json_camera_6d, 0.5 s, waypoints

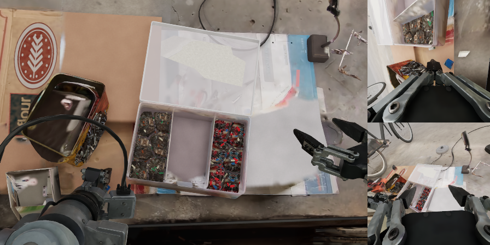R 214 6 676, -46 -47 75, 88 -20 42, 83. L -145 93 814, 12 -28 95, -14 95 29, 0. Camera 849, 8 -33 -94
{"right": {"position": [0.214, 0.006, 0.676], "rotation": [0.046, -0.857, -0.514, 0.885, -0.204, 0.419], "gripper": 0.083}, "left": {"position": [-0.145, 0.093, 0.814], "rotation": [0.983, 0.165, -0.075, -0.136, 0.947, 0.291], "gripper": 0.000}}

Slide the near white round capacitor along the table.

{"right": {"position": [0.214, 0.007, 0.676], "rotation": [0.045, -0.857, -0.514, 0.885, -0.204, 0.419], "gripper": 0.082}, "left": {"position": [-0.152, 0.079, 0.816], "rotation": [0.977, 0.195, -0.092, -0.151, 0.923, 0.355], "gripper": 0.000}}
